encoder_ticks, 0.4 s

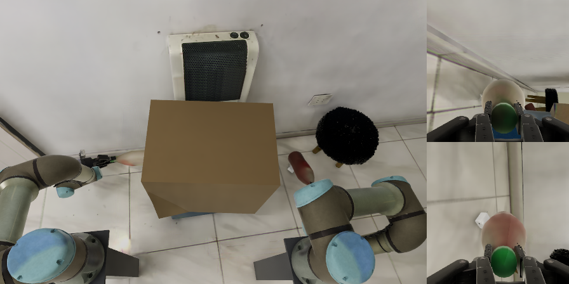R joints 6 24 91 -218 -36 17, 422 -636 211, 83 5 -56, 56 3 83, 32. L joints 110 31 42 -163 -158 185, 567 511 173, 41 -84 -37, 10 -36 93, 30. Camera -50 14 1567, 48 -6 -88, 1 -100 7
2119,2318,3079,-435,1638,2246,32,3295,2399,2527,188,248,4147,30

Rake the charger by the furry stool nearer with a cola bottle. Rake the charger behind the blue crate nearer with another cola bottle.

1994,2300,3164,-328,1651,2030,0,3368,2363,2519,408,258,4339,0
